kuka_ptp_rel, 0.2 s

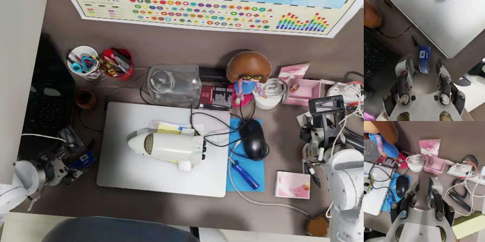R joints -90 -50 109 -120 -42 -6 66, 449 -362 162, 74 18 -65, 24 -97 0, 22. L joints 108 -44 -93 -130 46 -21 -63, 296 241 58, 35 -37 -86, -73 -69 0, 53. Camera 203 -59 1029, 23 2 -97, 9 -100 0

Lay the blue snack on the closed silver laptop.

R: GRIP(22.1)
L: PTP_REL {A1 -2.70, A2 0.32, A3 2.48, A4 0.99, A5 0.02, A6 0.10, A7 -1.81}
L: GRIP(52.5)
